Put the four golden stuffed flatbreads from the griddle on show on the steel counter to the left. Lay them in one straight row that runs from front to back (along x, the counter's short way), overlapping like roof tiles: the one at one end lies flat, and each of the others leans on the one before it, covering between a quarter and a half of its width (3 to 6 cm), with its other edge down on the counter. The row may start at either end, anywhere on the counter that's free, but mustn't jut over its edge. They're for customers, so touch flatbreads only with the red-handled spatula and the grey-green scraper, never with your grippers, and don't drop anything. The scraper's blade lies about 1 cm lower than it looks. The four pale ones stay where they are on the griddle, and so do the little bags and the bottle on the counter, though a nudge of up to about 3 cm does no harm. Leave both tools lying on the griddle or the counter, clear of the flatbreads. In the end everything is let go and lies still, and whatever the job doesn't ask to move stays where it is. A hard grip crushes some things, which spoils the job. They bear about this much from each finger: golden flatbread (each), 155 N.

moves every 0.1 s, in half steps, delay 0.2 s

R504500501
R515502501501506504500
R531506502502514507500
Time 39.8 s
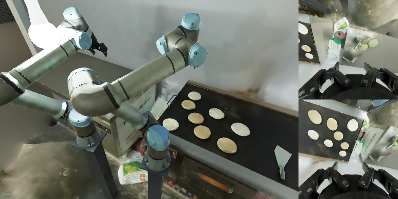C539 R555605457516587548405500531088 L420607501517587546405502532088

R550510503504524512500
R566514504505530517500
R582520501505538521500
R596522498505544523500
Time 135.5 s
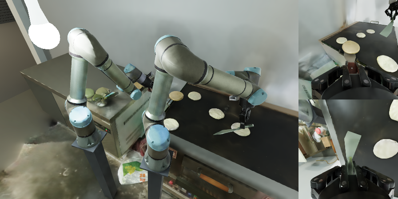C539 R633669396498590456569533564020 L521683498572569505506500400027

L473512516500490500490
L473512516500490500490
L471514515499490502490
L473514516500490500490
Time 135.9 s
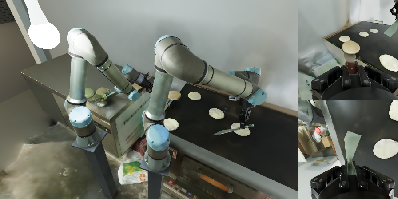C539 R633669396498590456569533564020 L517685500572569509512500401027

L478512514502492501490
L478512514500490500490
L476512515499490502490
L473512516500490500490
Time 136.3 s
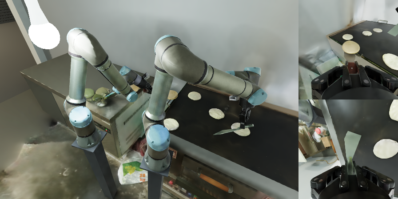C539 R633669396498590456569533564020 L512687503571569513518500402027

L473514516500490500490
L471514515500490500490
L471514515499490502490
L471514515499490502490
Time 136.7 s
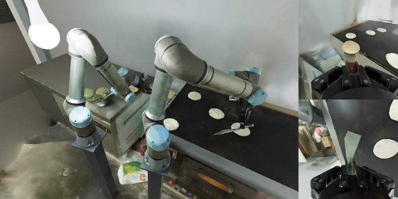C539 R633669396498590456569533564020 L507689506570569518525500403027

L478512514499490502490
L478512514500490500490
L476512513500490500490
L471514515500490500490
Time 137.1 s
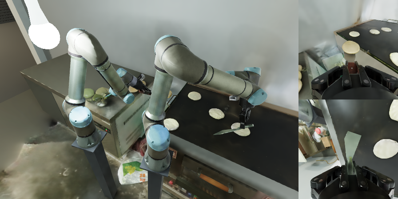C539 R633669396498590456569533564020 L503691508568570522530500405027

L471514515499490502490
L473514516499490502490
L473514516500490500490
L473514516502490501490
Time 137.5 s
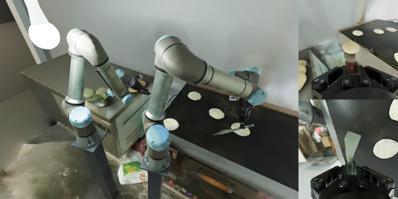C539 R633669396498590456569533564020 L498693511567570526536500407027

L476512513502492501490
L476512513499492502490
L476512515500490500490
L473514516500490500490
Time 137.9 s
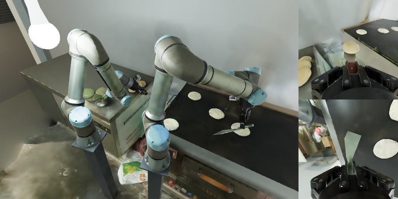C539 R633669396498590456569533564020 L493695513565570530542500409027

L471514515500490500490
L471514515499490502490
L471514515499488502490
L473514516499490502490
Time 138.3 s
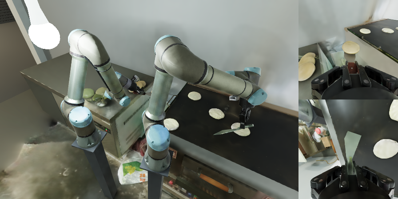C539 R633669396498590456569533564020 L488697516563570534548500412027

L476512513500492500490
L476510513500492500490
L476512513500490500490
L473514516499490502490
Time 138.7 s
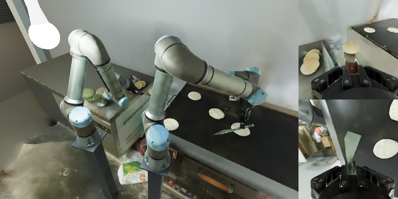C539 R633669396498590456569533564020 L484699518561570538553500415027

L471514515499490502490
L471512517499490502490
L471514515500488500490
L471514515500488500490
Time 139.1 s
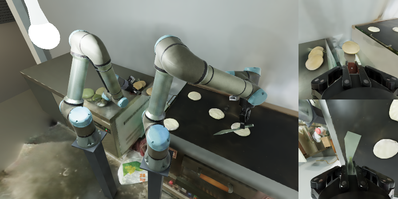C539 R633669396498590456569533564020 L479701521558571541558500419027

L477512511500492500490
L476510513499492502490
L476512513499492502490
L471514515500490500490
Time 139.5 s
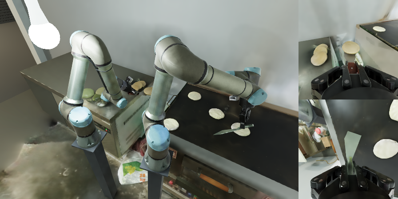C539 R633669396498590456569533564020 L475702523555571544562500422027

L471514515500490500490
L471514515500488500490
L471514515499488502490
L471514515499490502490
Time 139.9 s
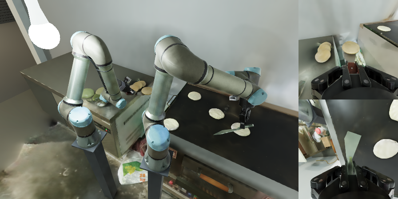C539 R633669396498590456569533564020 L470704526553571547567500426027

L476512513499492502490
L476512513500492500490
L476512515500490500490
L471512515500490500490
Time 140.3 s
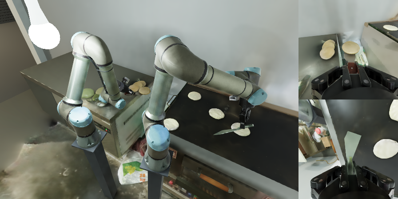C539 R633669396498590456569533564020 L465707529549571551572500430027

L473512516499490502490
L471514515499490502490
L471514515499490502490
L471514515500490500490
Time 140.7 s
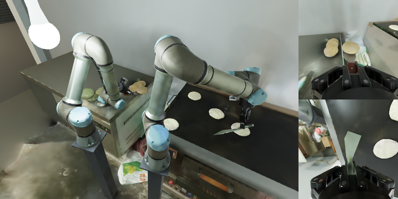C539 R633669396498590456569533564020 L460709531545571553576500435027

L478510514500492500490
L478510514500490500490
L476510515500490500490
L471514515500490500490
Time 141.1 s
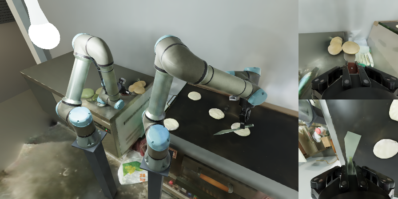C539 R633669396498590456569533564020 L456710534543571555579500439027

L471514517499490502490
L473512516499490502490
L473512516499488502490
L473514516498490499490
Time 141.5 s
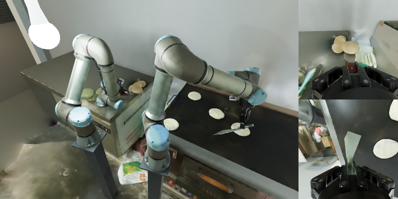C539 R633669396498590456569533564020 L451712536539572558583500444027

L478512514500492500490
L476510513500492500490
L476512513500490500490
L471514515500488500490
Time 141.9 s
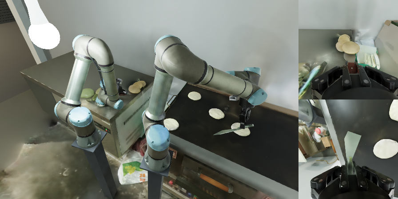C539 R633669396498590456569533564020 L446714539535572560586500449027

L473514518499490502490
L471512515499490502490
L471512515497490501490
L471514515500490500490
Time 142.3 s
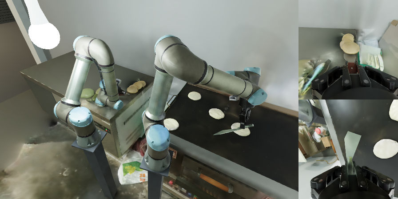C539 R633669396498590456569533564020 L441716541531572562589500455027

L476510513500492500490
L488512511490494505490
L500510511480498508490
L506486519470500513490
